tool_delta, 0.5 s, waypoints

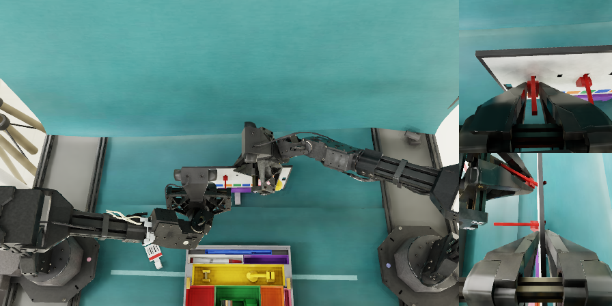R 4 840 352, -73 68 4, 1 -5 100, 5. L -90 884 334, 1 59 81, 100 1 -2, 11. Camera 1031, -2 91 42, 100 2 0

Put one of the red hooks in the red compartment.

R494501501501498502495 L506503496499463498489
